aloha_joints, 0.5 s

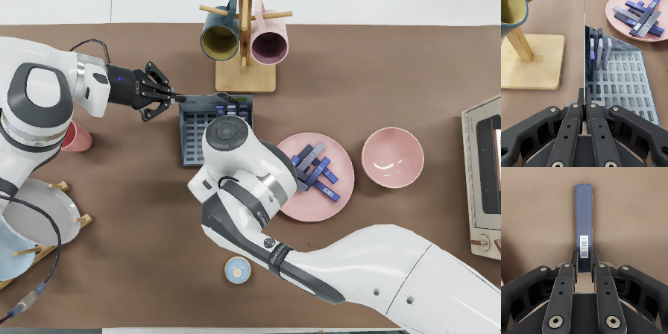R joints 14 38 31 -89 -8 113 -131, 468 43 14, -26 1 -96, 4 100 0, 17. L joints -1 29 -12 -91 -52 117 108, 683 157 131, 1 -77 -63, -100 -1 0, 3. Camera 439 -1 854, 12 0 -99, -1 -100 0
[-0.020, 0.514, -0.211, -1.590, -0.906, 2.034, 1.883, 0.04, 0.240, 0.668, 0.548, -1.554, -0.145, 1.971, -2.283, 0.20]

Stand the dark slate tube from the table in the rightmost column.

[-0.021, 0.522, -0.207, -1.583, -0.893, 2.026, 1.878, 0.00, 0.236, 0.610, 0.556, -1.551, -0.139, 1.932, -2.278, 0.00]
